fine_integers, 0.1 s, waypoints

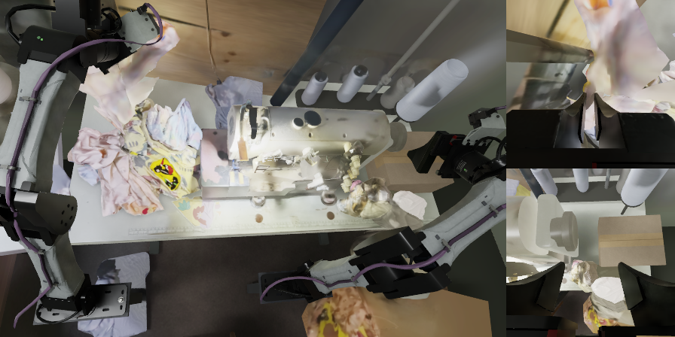R 272 -557 309, 83 -1 -55, -2 -100 -1, 87. L 532 192 302, 74 -19 -64, -63 -53 -57, 13. Camera 3 -3 852, 38 -19 -90, -8 -98 17
27157,-55717,30883,-27672,344,-14851,8700,53212,19163,30223,-22597,13684,-11785,1253

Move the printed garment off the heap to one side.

27158,-55706,30891,-27667,343,-14853,8700,59194,18700,26223,-20878,15241,-11738,0
